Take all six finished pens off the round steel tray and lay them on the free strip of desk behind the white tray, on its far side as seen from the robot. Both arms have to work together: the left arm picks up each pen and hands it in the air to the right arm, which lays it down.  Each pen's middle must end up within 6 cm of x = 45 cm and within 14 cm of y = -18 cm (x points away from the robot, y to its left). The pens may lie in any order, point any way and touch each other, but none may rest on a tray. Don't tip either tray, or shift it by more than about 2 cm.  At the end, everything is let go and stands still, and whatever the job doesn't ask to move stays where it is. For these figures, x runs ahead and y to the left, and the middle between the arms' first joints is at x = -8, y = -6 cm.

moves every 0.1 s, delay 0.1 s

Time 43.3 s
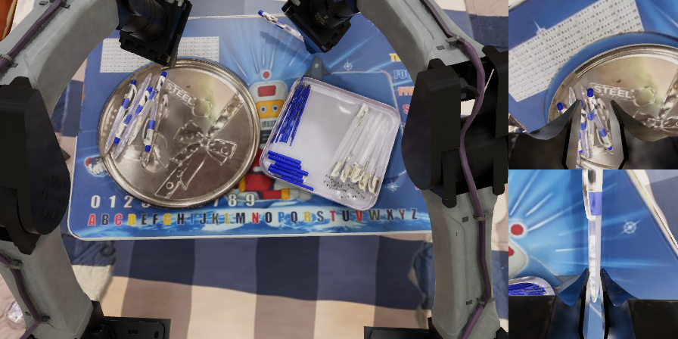C572 R522681367462589526556500583010 L462669353515592536592500460030

R498508497 L493511493495500503500
R499507497 L493511493495499503500
R499507497 L493511493495499503500
R499506498 L493511494496499503500
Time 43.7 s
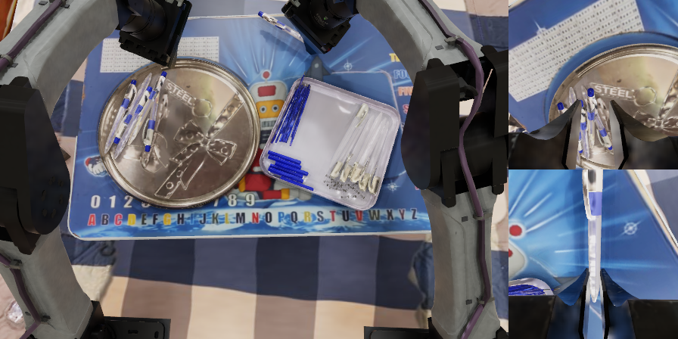C572 R522681367462589526556500583010 L462669353515592536592500460030

R498506498 L493511494496499503500
R498505498 L493511493495499503500
R499502499500499501514 L492512493495499504500
R499499499501499501510 L491513492495499505500
R499497500501499501507 L491514491494499505500
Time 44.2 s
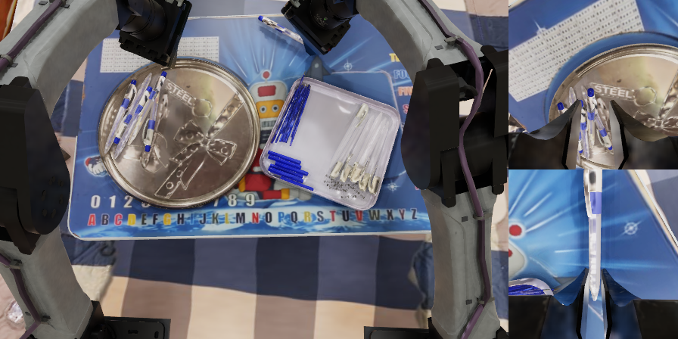C572 R522682367462589526556500583021 L462669353515592536592501460030

R499494500 L491514490494499505500
R499489501502500501500 L491515489493499506500
R499486502 L491516489493499506500
R499484502503500501500 L491516488493499506500
